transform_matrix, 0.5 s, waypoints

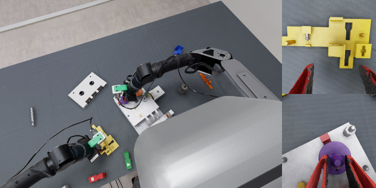R 438 54 96, 11 48 -87, 98 -22 0, 19. L 271 263 70, 9 -24 -97, -95 -32 -1, 53. Camera 169 76 773, 34 -15 -93, -40 -91 0
right matrix: 0.191 0.976 0.109 0.438 0.850 -0.219 0.478 0.054 0.490 0.001 -0.871 0.096; gripper: 0.019
left matrix: 0.308 -0.947 0.094 0.271 -0.915 -0.321 -0.245 0.263 0.262 -0.011 -0.965 0.070; gripper: 0.053

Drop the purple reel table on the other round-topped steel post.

right matrix: 0.187 0.976 0.110 0.438 0.851 -0.217 0.479 0.054 0.491 0.004 -0.871 0.092; gripper: 0.032
left matrix: 0.309 -0.946 0.094 0.271 -0.914 -0.323 -0.245 0.263 0.262 -0.010 -0.965 0.070; gripper: 0.055
